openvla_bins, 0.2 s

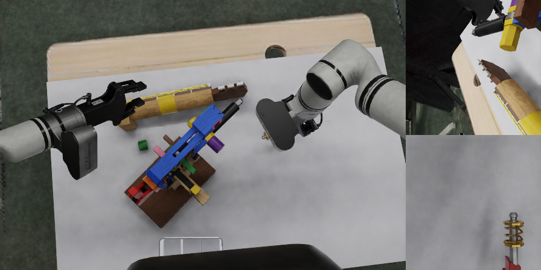R 195 -29 985, 0 20 98, -49 -86 17, 18. L -129 -79 897, 68 -37 63, -18 75 64, 33. Camera 1018, 0 -19 -98

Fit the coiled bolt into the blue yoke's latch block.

129 128 127 128 127 128 0 128 128 128 128 128 128 134
